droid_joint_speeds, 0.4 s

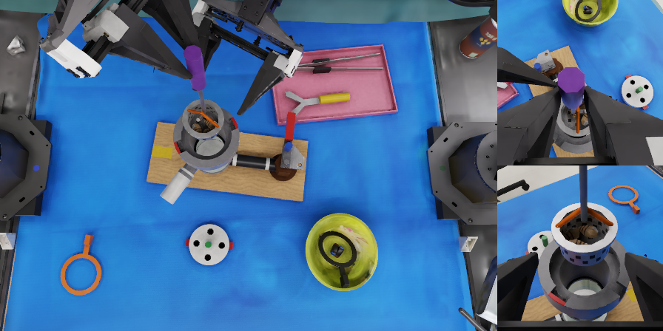R joints -30 25 -9 69 86 -104, 64 32 241, -81 45 -38, 49 87 -2, 66. L joints 22 -10 0 -37 71 53, 38 58 368, -37 -62 -69, -87 48 3, 15. Camera -129 7 668, 21 -3 -98, 1 -100 3

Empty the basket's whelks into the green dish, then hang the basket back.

[0.09, 0.03, 0.06, 0.03, -0.12, -0.06, 0.00, 0.00, 0.00, 0.00, 0.00, 0.00, 0.00, 1.00]
